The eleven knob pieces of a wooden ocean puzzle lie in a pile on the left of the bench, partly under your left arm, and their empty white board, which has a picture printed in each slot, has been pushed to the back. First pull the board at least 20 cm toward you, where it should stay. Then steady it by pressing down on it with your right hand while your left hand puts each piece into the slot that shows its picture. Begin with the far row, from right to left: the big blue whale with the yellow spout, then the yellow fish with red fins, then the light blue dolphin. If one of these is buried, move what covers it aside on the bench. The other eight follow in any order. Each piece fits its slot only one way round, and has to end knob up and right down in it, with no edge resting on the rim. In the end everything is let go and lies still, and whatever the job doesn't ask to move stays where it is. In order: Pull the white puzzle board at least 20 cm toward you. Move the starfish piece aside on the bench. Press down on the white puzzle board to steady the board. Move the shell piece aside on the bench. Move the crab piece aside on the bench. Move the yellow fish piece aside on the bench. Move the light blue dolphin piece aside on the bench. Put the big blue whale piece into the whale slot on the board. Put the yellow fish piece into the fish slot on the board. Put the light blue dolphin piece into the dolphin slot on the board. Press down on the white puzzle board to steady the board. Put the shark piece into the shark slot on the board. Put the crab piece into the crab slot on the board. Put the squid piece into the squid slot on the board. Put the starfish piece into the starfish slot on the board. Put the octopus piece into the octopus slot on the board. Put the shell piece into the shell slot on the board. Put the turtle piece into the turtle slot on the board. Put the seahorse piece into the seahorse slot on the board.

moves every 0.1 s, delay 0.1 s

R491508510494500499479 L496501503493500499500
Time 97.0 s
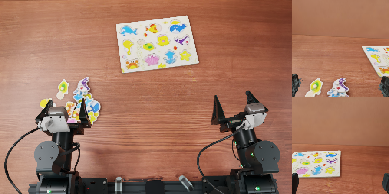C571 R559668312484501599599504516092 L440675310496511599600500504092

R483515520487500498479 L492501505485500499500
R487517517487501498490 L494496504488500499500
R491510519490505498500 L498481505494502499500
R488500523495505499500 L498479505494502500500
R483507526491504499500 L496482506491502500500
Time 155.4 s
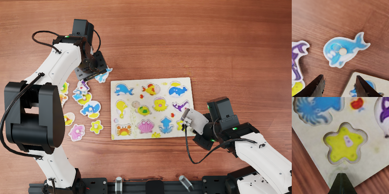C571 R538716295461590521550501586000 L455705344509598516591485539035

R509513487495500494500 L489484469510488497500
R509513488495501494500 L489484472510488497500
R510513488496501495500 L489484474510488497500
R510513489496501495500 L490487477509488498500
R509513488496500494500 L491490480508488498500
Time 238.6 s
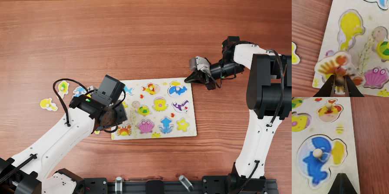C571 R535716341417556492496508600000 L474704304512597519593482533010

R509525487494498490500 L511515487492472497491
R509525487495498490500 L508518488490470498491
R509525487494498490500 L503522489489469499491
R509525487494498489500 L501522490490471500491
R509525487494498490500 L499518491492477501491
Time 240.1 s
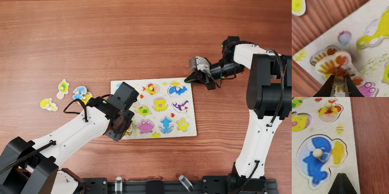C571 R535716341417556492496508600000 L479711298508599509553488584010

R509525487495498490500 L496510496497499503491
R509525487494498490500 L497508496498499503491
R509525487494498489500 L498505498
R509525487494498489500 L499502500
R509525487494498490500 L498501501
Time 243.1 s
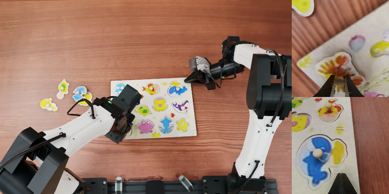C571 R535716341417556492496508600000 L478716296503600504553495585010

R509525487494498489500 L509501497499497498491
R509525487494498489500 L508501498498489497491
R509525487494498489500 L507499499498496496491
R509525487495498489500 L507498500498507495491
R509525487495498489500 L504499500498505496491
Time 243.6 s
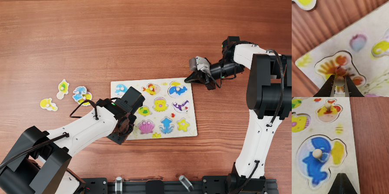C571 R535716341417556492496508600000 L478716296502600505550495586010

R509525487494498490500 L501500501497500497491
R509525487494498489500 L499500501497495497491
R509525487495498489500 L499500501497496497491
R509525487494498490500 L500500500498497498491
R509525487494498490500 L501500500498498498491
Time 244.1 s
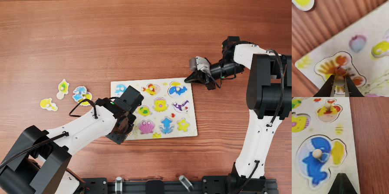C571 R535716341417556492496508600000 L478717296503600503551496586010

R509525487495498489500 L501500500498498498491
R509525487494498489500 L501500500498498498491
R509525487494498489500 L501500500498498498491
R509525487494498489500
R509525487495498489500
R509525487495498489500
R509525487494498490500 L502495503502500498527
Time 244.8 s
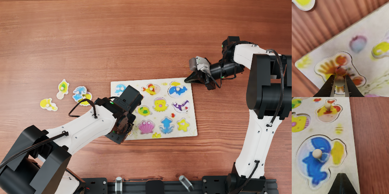C571 R535716341417556492496508600000 L478717296504600503550496586010

R509525487494498489500 L504490505504501497527
R509525487495498489500 L507477509509501493518
R509525487494498489500 L510464513514501490500
R509525487494498490500 L498464521513500490500
R509525487495498490500 L483473525509500494500
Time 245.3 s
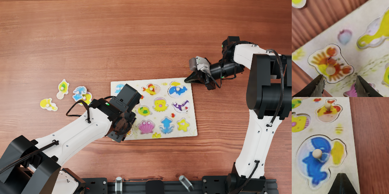C571 R535716341417556492496508600000 L480711299510599511549486586036

R509525487495498489500 L483484519505502497500
R509525487494498489500 L483485521504505498500
R509525487494498490500 L480484525504505498500
R509525487494498490500 L479483529504505498500
R509525487494498489500 L477486529502506498495
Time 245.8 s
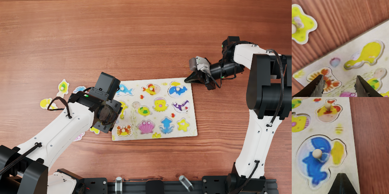C571 R535716341417556492496508600000 L469707306511598514543482588036

R509525487494498489500 L475488529501506499495
R509525487494498489500 L481489525501507499500
R509525487494498489500 L480488526502507498500
R509525487495498489500 L477488528501506498500
R509525487495498489500 L483489524502505498500
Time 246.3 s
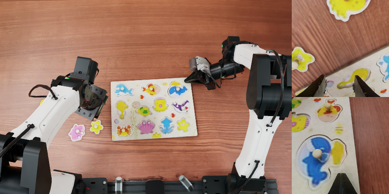C571 R535716341417556492496508600000 L458706315512599510543486589031

R509525487494498490500 L483489524502506498500
R509525487494498490500 L481488525500506497500
R509525487495498489500 L475488530500504497500
R509525487494498489500 L476489530501505497500
R509525487494498489500 L478489527501505497500
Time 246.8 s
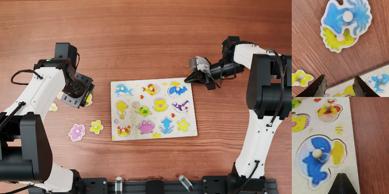C571 R535716341417556492496508600000 L447705323514599505542490590031

R509525487494498489500 L479489526501505496500
R509525487494498489500 L481491525501504496500
R509525487495498489500 L483493523501504496500
R509525487495498489500 L491494517501504497500
R509525487494498490500 L493497515500504497500
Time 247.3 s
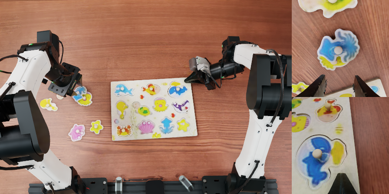C571 R535716341417556492496508600000 L438704330518598500541493591031

R509525487494498490500 L494499513499503496500
R509525487495498489500 L493499513500503496500
R509525487494498489500 L496500510501502497500
R509525487494498490500 L499500509501503498500
R509525487494498489500 L500501507501502498500
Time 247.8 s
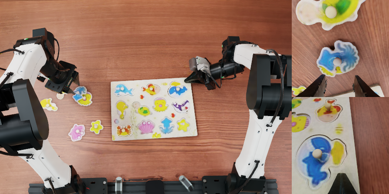C571 R535716341417556492496508600000 L435707332521598494541496591031

R509525487494498489500 L500500507
R509525487494498489500 L500499506501502498500
R509525487495498489500 L500501506500502498500
R509525487495498489500 L500501506
R509525487494498490500 L500498506502502499500
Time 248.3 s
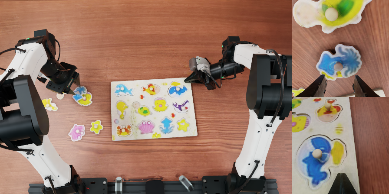C571 R535716341417556492496508600000 L435710331522597491541499591031

R509525487494498490500 L500495507503502499500
R509525487495498489500 L500494507503502499500
R509525487494498489500 L500494507503502499500
R509525487494498489500 L500494507503502499500
R509525487494498489500 L500495506503502499500
R509525487494498489500 L500496504
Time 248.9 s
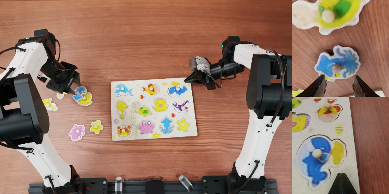C571 R535716341417556492496508600000 L435709332523597491542498591031

R509525487495498489500 L500498502
R509525487495498489500 L500498501
R509525487494498490500
R509525487494498489500
R509525487494498489500 L501504498498500500500
R509525487494498489500 L502508497497500500500
R509525487495498489500 L502511496496500500500
R509525487495498490500 L503513495495500500500
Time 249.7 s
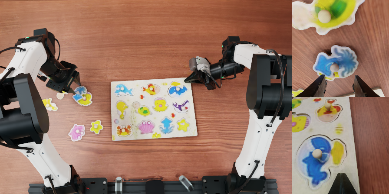C571 R535716341417556492496508600000 L435710333524597491543498590031

R509525487494498490500 L503510496496500500500
R509525487494498489500 L502510496496500500500
R509525487494498489500 L503510496496500500500
R509525487494498489500 L503512495496500500500
R509525487494498489500 L502511496496500500500
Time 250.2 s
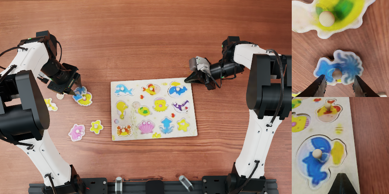C571 R535716341417556492496508600000 L436713332524596488543501590031

R509525487495498489500 L502508496497500500500
R509525487495498489500 L502506497
R509525487494498489500 L502504498
R509525487494498489500 L502504498
R509525487495498490500 L502504498
R509525487495498489500 L502504498
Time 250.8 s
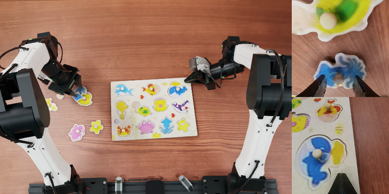C571 R535716341417556492496508600000 L436714331525596486543502590031

R509525487494498489500 L501503498
R509525487494498489500 L501502498
R509525487495498489500 L500501499
R509525487495498489500 L500501499
R509525487494498490500 L500502499
R509525487494498490500 L500501499
R509525487495498489500
R509525487494498489500
R509525487494498489500 L501502498
R509525487494498489500 L503503497498501500500
R509525487495498489500 L503503496
R509525487495498489500 L502503498
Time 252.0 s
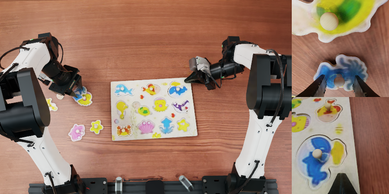C571 R535716341417556492496508600000 L436715331525596485543503590031

R509525487494498490500 L501501498
R509525487494498489500
R509525487495498489500
R509525487494498489500
R509525487494498490500
R509525487495498489500
R509525487494498489500 L500500499500500500469
R509525487494498489500 L500500499500500500469
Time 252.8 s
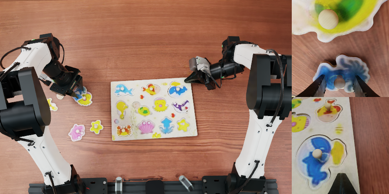C571 R535716341417556492496508600000 L436716330525595484543504590021

R509525487495498489500 L500500499500500500491
R509525487495498489500 L500500499500500500491
R509525487494498489500 L500500499500500500491
R509525487494498489500 L500491502503500501491
R509525487495498489500 L499483505506500501491
R509525487495498489500 L499471509510500502491
R509525487494498489500 L498458513515500503491
R509525487494498489500 L498463511513500502491
R509525487495498489500 L499476506508500501491
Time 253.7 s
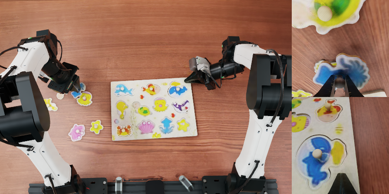C571 R535716341417556492496508600000 L436709332524597491543498590010

R509525487495498489500 L499489502504500501491
R509525487494498490500 L499493501
R509525487494498489500 L499493501
R509525487495498489500 L499493502
R509525487494498489500 L500493502
R509525487494498489500 L500494502
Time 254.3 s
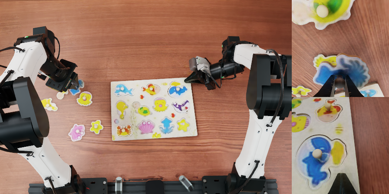C571 R535716341417556492496508600000 L436706333523597495543495590010

R509525487495498489500 L500496501
R509525487495498489500
R509525487494498489500
R509525487494498490500 L506500498501504500491
R509525487495498489500 L512498497503508500491
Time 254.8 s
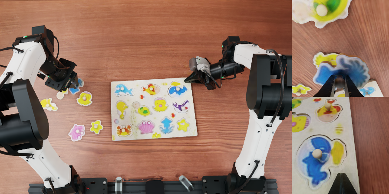C571 R535716341417556492496508600000 L436705333523597496544494590010

R509525487495498489500 L516497496505511500491
R509525487494498489500 L517495497506513500491
R509525487494498489500 L518496495506514500491
R509525487495498489500 L520498495505514500491
R509525487495498490500 L521500494505515500491
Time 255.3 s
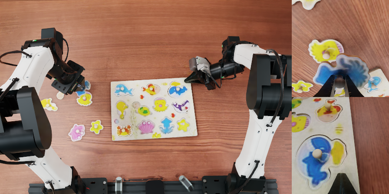C571 R535716341417556492496508600000 L443704331522598498555489583010

R509525487494498489500 L521500495505515500491
R509525487494498489500 L528500491506519500491
R509525487494498489500 L534500489507522500491
R509525487495498489500 L526500492505518500491
R509525487495498489500 L527500492505519500491
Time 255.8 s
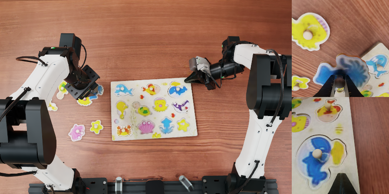C571 R535716341417556492496508600000 L455704327521598500572484568010

R509525487494498489500 L531501491506521501491
R509525487494498489500 L524501492504517501491
R509525487495498489500 L525500492505518501491
R509525487495498489500 L526502492506520501491
R509525487494498489500 L533502488506525501491
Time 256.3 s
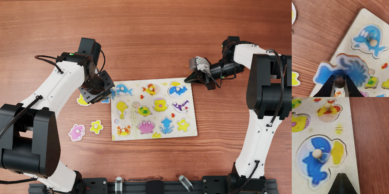C571 R535716341417556492496508600000 L467704323522598501585481549010

R509525487494498489500 L535501487506527502491
R509525487495498489500 L533501489506527502491
R509525487495498489500 L532501490507527502491
R509525487494498489500 L530502490507527502491
R509525487494498489500 L529502490507527503491
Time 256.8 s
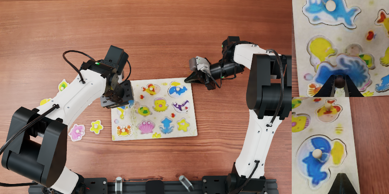C571 R535716341417556492496508600000 L482704317521598501597479515010

R509525487495498489500 L527502490507527503491
R509525487495498489500 L527501492507527503491
R509525487494498490500 L526501493507527504491
R509525487494498489500 L527502495507528504491
R509525487495498489500 L527501498507528504491
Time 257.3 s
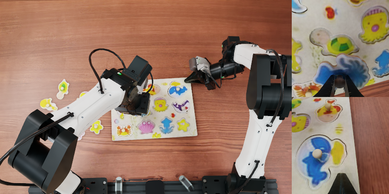C571 R535716341417556492496508600000 L494704310519598501596482479010

R509525487494498489500 L528501501507528503491
R509525487494498490500 L527502501507528503491
R509525487495498489500 L526502500507528504491
R509525487495498489500 L525502500507529504491
R509525487494498489500 L525502501506529504491
